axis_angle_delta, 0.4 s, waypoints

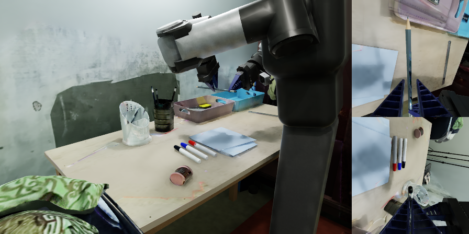R 267 -95 202, 18 85 -50, 1 50 86, 5. L 339 -90 204, 0 -50 -87, -1 -87 50, 23. Camera -187 873 435, 58 -75 -32, -80 -60 -1

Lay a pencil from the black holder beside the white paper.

right position: 0.0 -0.1 0.0; rotation: -0.64 -0.59 0.49 0.1; gripper: 3.0
left position: 0.0 0.0 0.1; gripper: 0.0
